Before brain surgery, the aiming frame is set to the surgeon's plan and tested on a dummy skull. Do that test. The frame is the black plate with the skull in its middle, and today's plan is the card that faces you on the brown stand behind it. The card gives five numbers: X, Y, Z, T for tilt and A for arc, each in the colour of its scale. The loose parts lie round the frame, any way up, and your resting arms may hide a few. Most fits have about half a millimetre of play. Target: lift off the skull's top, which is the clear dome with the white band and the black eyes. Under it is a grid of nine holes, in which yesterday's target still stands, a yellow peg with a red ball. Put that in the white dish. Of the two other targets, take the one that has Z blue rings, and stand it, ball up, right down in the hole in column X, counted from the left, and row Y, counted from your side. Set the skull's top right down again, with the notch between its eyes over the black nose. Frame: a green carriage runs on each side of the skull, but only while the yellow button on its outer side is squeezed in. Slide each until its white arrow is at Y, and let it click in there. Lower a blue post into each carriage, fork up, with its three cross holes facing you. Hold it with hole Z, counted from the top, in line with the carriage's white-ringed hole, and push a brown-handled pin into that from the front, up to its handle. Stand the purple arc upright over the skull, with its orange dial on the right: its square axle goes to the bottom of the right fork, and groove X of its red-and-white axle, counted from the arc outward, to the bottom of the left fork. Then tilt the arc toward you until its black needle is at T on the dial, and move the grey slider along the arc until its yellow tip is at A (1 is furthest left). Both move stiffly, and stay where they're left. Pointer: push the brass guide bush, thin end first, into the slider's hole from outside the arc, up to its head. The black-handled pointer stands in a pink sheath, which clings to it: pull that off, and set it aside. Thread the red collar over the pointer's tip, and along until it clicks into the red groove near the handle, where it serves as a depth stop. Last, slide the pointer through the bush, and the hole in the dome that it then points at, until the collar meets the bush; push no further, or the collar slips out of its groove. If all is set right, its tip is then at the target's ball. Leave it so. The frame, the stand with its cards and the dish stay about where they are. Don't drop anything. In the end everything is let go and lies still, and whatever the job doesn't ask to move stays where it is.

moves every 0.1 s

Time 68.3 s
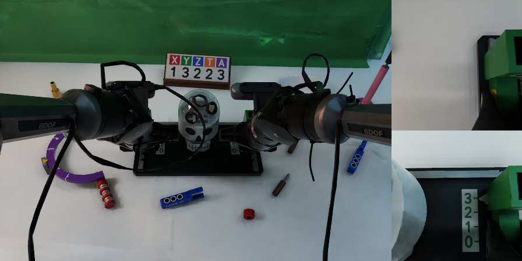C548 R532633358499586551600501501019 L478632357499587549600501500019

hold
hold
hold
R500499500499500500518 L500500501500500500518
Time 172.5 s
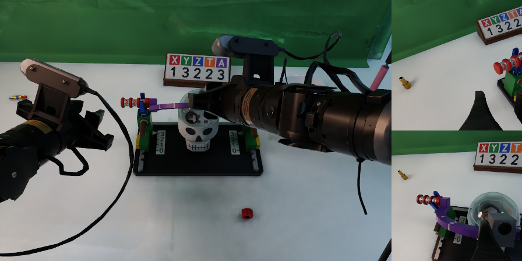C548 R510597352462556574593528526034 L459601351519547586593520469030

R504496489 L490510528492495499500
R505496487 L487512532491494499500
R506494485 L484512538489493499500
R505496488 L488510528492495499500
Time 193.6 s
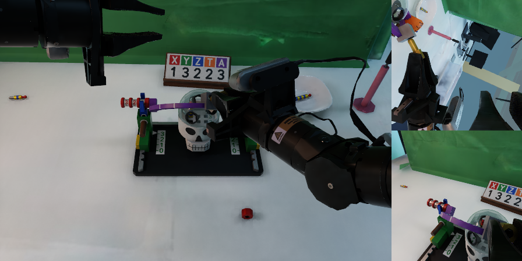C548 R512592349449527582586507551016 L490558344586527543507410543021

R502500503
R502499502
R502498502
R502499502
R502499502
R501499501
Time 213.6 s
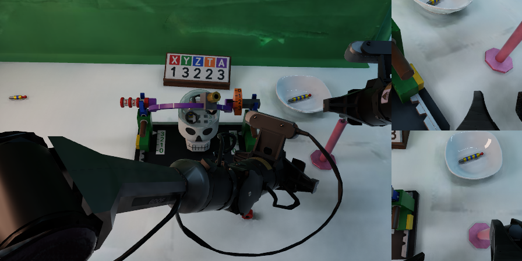C548 R569603352499576565600501499012 L549625341561554558576479439033

L524503511518504499500
L522500509517504499500
L521498508516503498500
L522498507516503498500
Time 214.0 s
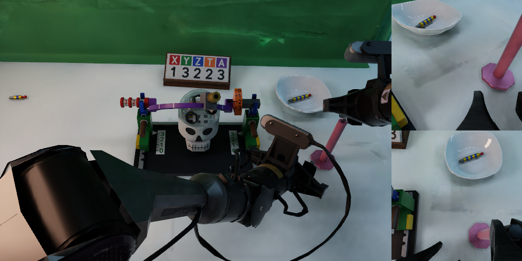C548 R569603352499576565600501499012 L555626344564543564574490434033

L517499504512503498500
L515498503511503498500
L514497503510502498500
L514496502510502497500
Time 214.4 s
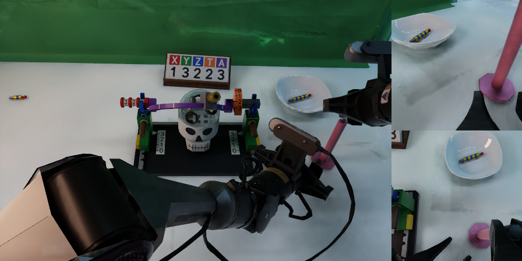C548 R569603352499576565600501499012 L559626345565536567572495431033

L514496501509502497500
L513497501509502497500
L513497501509502498500
L511497501508502498500
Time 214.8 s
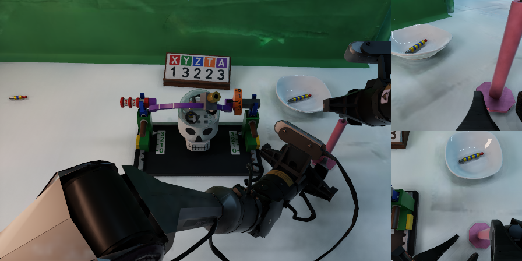C548 R569603352500576565600501499012 L562626346567530568572498430033

L508497499506501499500
L506497499504501499500
L505498498503501499500
L504498499
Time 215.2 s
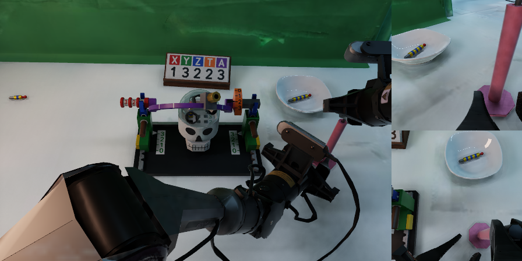C548 R569603352500576565600501499012 L563626347567528568571501430033

L504499499
L504499498
L503499498
hold
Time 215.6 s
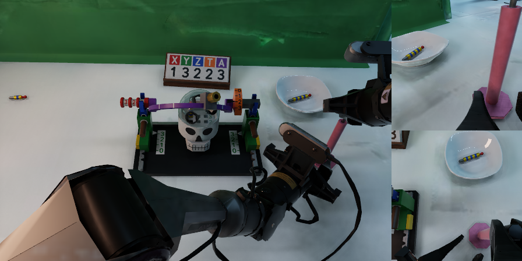C548 R569603352500576565600501499012 L563625346568526569571501429033

hold
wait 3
L506502507
L513504514499500499500
L515507517
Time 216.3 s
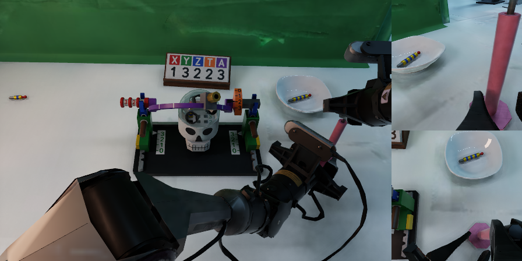C548 R569603352500576565600501499012 L567625348569524568570501429033

L512509518
L507509515
L503508513
L500506509
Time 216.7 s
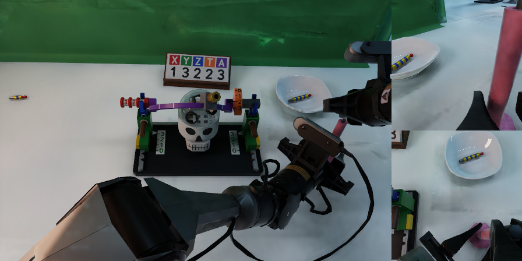C548 R569603352500576565600501499012 L572627351570524567569501428033

L498504506
L496503505
L496503504
L496503504
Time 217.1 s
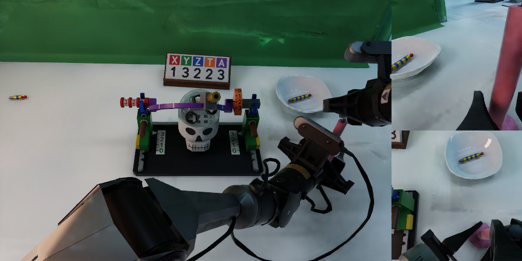C548 R569603352500576565600501499012 L572627352570525568569501428033

L496503504
L497502503499498500472
L498501502500499500472
L499501501500499500487
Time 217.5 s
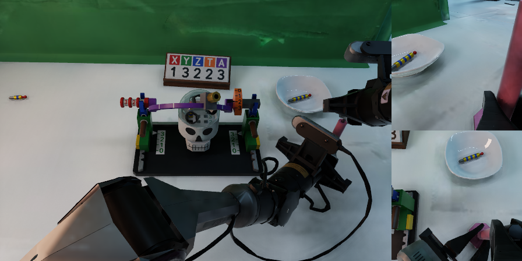C548 R569603352499576565600501499012 L571628352569526568570501429015

L500501500500500500492
L500500500500500500492
L500500500500500500492
R500495499
R500491499
R500487499
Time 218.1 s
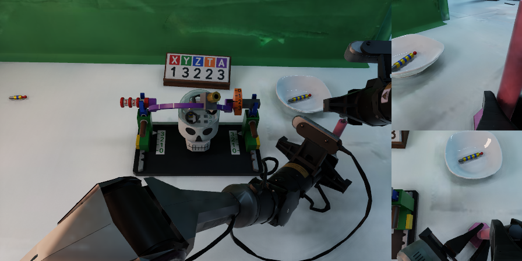C548 R570603352500577564600501499012 L571628352569525568570501429015

R500484499
R499475500
R499467500 L499502501
R499461500 L498502501
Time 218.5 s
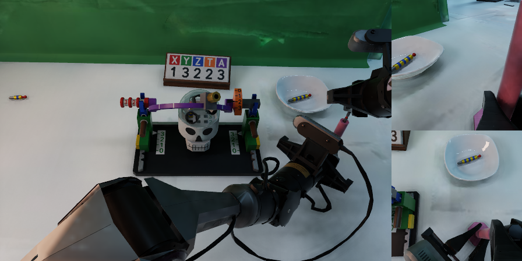C548 R570598352500577563600500499012 L571627352569525568570501429015

R500459499 L499502500
R500459499 L499502500
R499459499 L499502499
R499470499 L500502499
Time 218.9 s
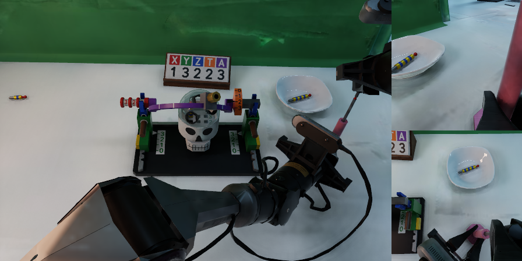C548 R569587352500577563600500500012 L571627353569525568570501429015

R500472498 L500502499
R500473499
R500472498
R500477498
